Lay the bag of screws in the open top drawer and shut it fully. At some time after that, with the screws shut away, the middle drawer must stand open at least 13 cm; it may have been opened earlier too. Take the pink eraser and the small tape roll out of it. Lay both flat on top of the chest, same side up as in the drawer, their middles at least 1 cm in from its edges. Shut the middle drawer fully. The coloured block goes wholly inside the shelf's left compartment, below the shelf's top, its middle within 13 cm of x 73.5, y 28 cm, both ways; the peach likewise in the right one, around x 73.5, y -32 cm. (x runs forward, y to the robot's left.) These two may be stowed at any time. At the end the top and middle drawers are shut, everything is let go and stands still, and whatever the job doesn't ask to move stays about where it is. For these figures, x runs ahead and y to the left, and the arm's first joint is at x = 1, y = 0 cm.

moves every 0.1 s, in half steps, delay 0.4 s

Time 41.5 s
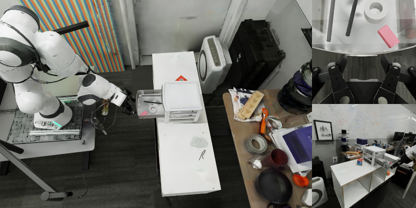C563 R470763374553585502506499400066e385622372

R462498502500500508500
R442486503502498513500
R424474502500496517500
R436434503500496511500
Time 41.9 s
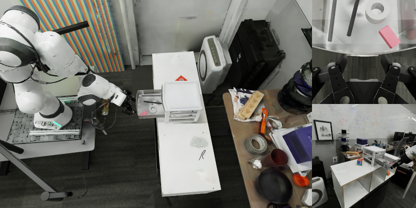C563 R470763375553585503507499400066e384622372

R455398507500494506500
R479374516503492500500
R496362516506488497500
R527388501503492511500
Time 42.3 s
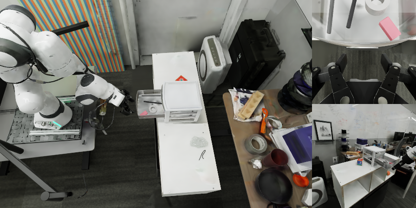C563 R466763374550587502506499400066e380620371

R553418487499496527500
R594456482497498544500
R634484481496502557500
R644508482497506558500
